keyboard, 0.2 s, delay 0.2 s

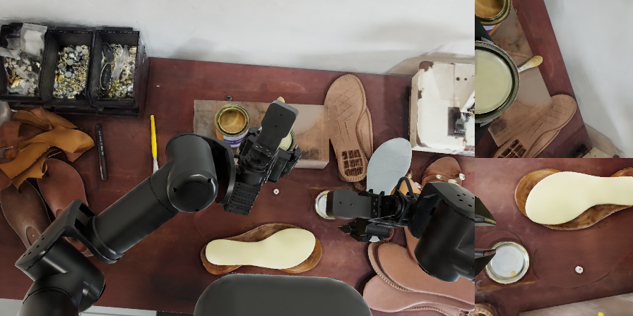R 229 1036 126, -34 94 4, 11 0 99, 25. L 78 952 269, 32 77 55, 88 -1 -48, 72. Camera 1114, 0 97 24, 100 0 0

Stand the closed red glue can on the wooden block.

L> d22 f13 w15 e1 x41
